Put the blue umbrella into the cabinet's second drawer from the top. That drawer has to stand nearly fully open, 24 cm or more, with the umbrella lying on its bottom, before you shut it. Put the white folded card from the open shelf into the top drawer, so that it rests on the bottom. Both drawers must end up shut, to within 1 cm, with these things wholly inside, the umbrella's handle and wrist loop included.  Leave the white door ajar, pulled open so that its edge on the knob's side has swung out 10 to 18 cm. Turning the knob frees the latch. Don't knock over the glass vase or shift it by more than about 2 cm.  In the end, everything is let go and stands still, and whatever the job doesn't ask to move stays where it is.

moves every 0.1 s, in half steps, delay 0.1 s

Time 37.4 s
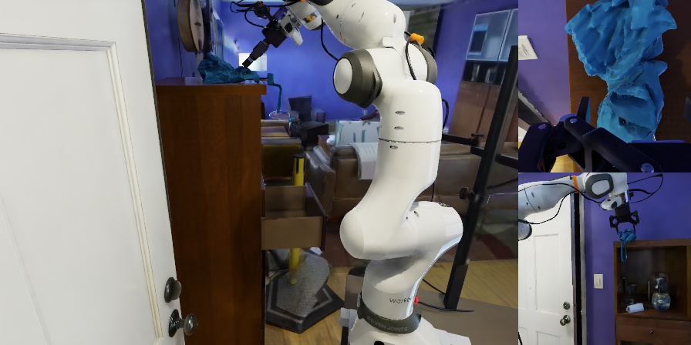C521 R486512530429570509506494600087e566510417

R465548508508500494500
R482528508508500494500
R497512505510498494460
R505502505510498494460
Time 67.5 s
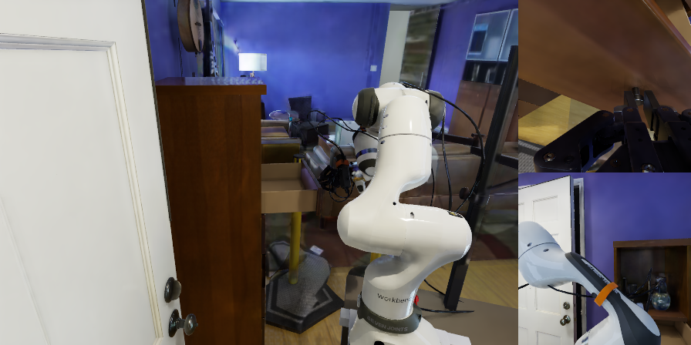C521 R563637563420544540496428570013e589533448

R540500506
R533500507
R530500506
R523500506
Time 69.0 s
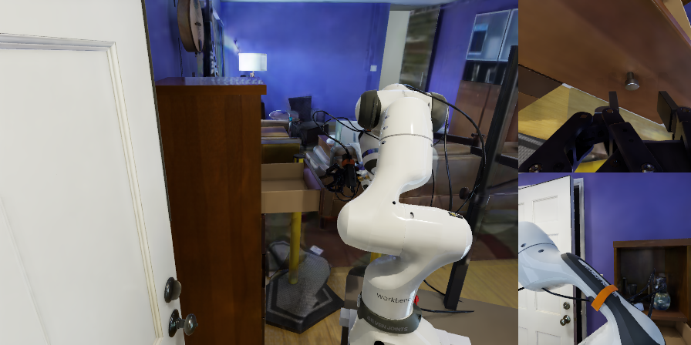C521 R570637565420544541496428570043e592534449

R486496492
R489494493
R495496495
R501496496
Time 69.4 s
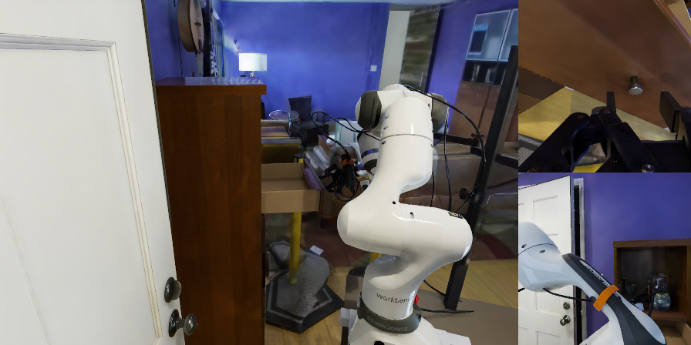C521 R568637565420544539495429570045e592535449

R503496497
R501498496
hold
R518486488
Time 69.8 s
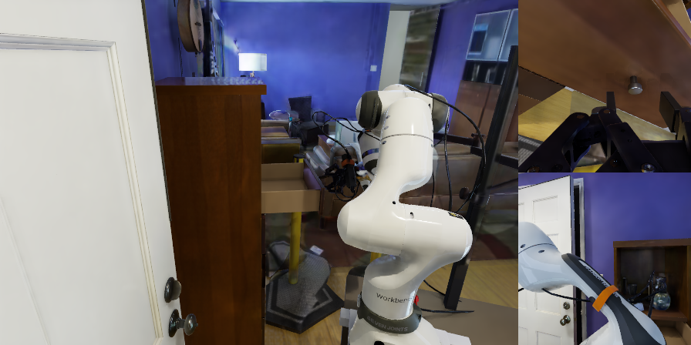C521 R569637564419544539495429570045e592534448

R537476478
R542438474492508500525
R542404474484514500525
R521376476474520497522
R498360477468524496513
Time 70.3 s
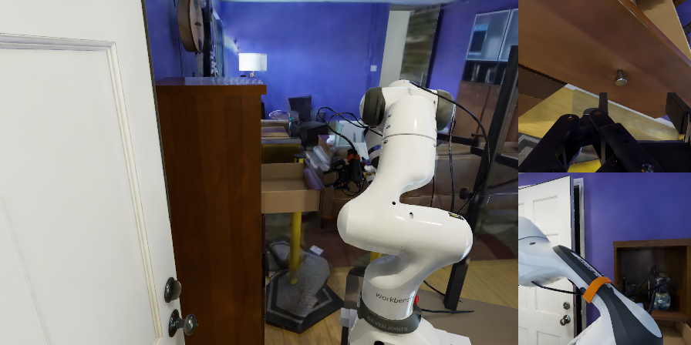C521 R575629563420545540499432573062e593531445

R474372475464526495500
R461396475461530492500
R445430473459532491500
R437454473457534491500
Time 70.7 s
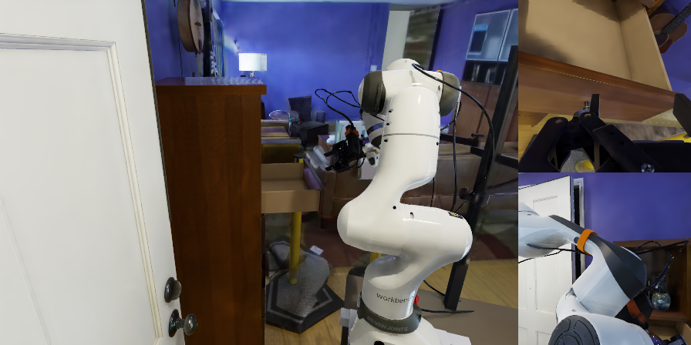C521 R571608562426554540508448585070e586520434

R432468474456534493500
R432472474456534493500
R432474476458536493500
R430472476458536493500
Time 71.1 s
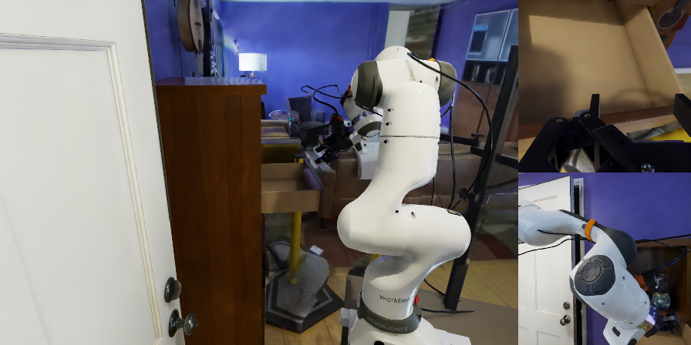C521 R559603560433565536520469593070e580515428

R422476476462534494500
R420480475466532495500
R427486477472528497500
R437492480476522498500
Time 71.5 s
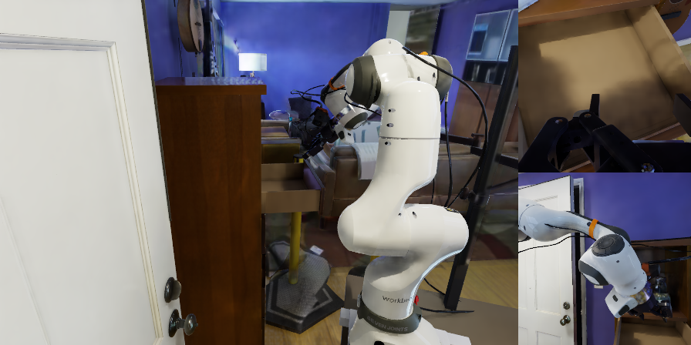C521 R548599557439572533532484594070e575513424

R451494483482518497500
R460496488486516498500
R468496490490514498500
R471498491492512498500
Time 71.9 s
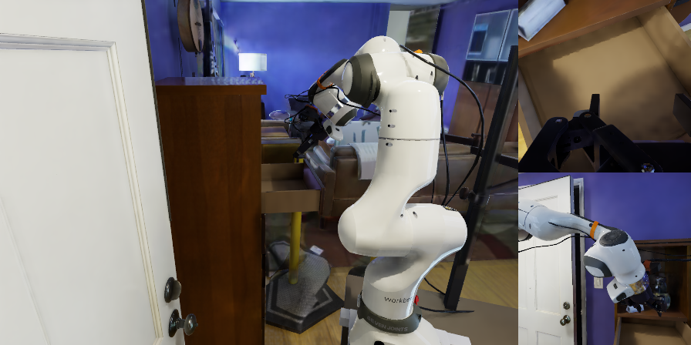C521 R539598555442576529539495592070e573512422

R475498492494510499500
R479496493496508499500
R479496495496508499500
R479496495497508497500
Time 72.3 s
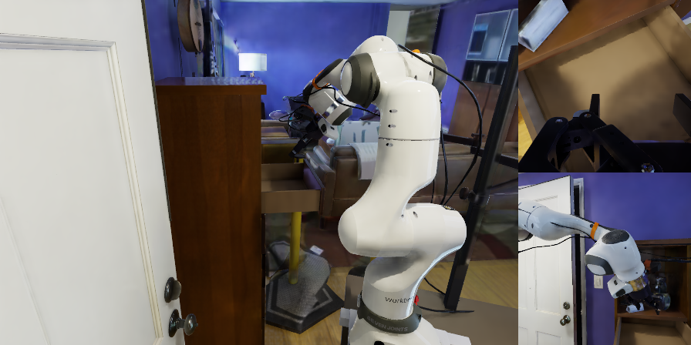C521 R536598554443578528542498591070e572512422

R481496495497508497500
R484496498
R490496499
R494496500
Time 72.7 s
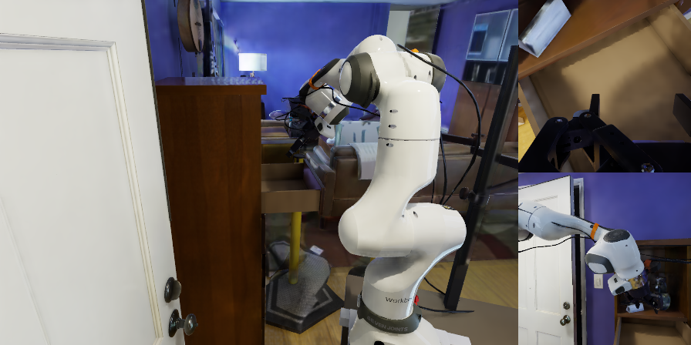C521 R534598553445579527544501590070e571511422

R498496501
R498496501
R496496499
R497498497
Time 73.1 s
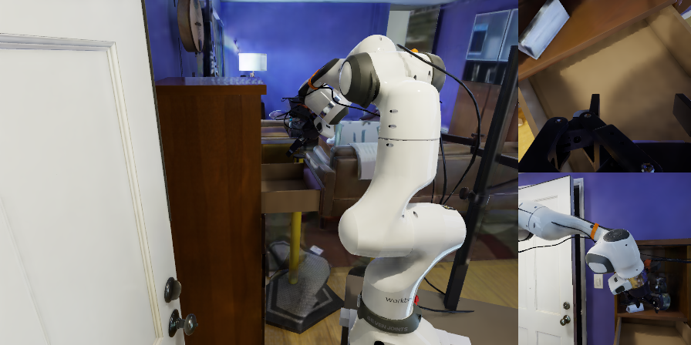C521 R533598554445579528545500589070e571511421

R499500496
R503502497
R505502497
R504500499
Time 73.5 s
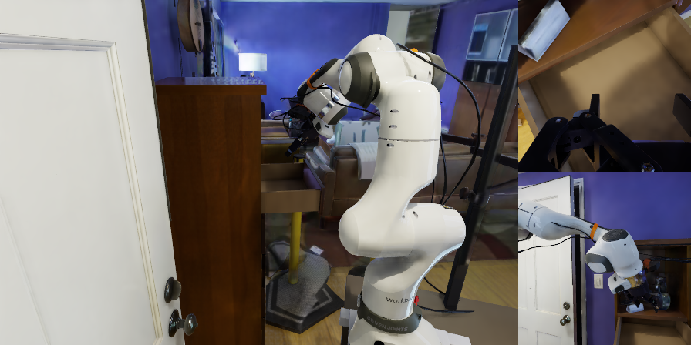C521 R533598553446579528545499589070e571511421

hold
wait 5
R492502500e500502502
R474506497498500501500e499502504
R448508493496502501500e499502506
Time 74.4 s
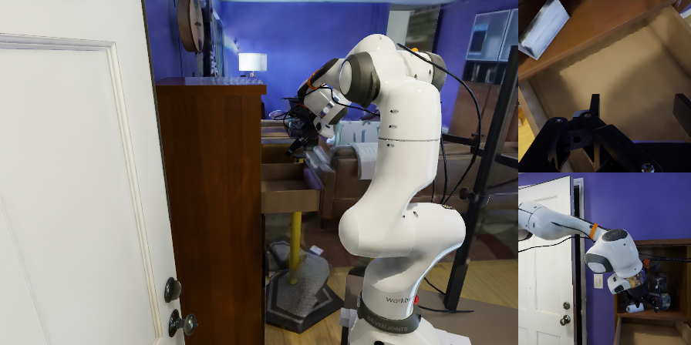C521 R533598553446579528545499589070e571511421

R421510488492504500500e500504506
R403510485492506498500e500504508
R397508484492506498500e502504509
R402502487494506499500e503504511
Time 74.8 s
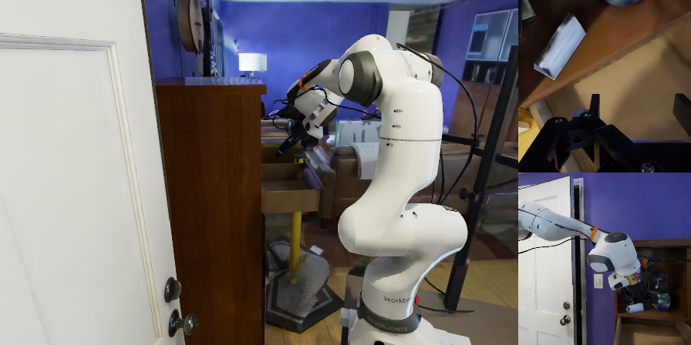C521 R518598550446580526547503588070e570511420

R420500492494506500500e507506512
R447498499496506501500e509506513
R476500506e509506513
R497502512
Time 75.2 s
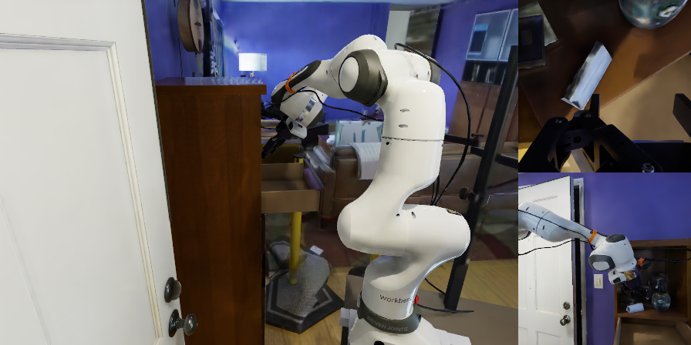C521 R507597547446580525548505587070e570511420

R505504514
R507506514
R503504511
R499504510
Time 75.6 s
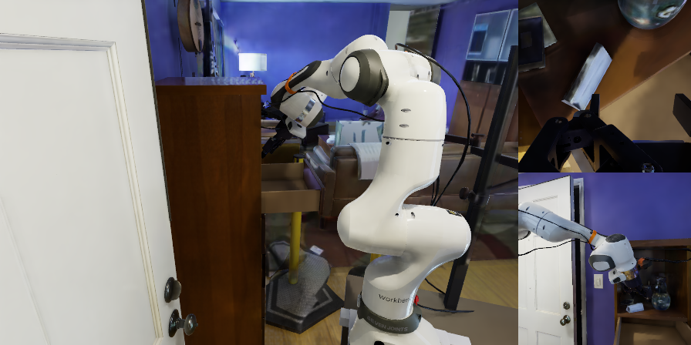C521 R508598547447581526549505587070e570511421

R498500508
R496498507
R497496505
R499496504
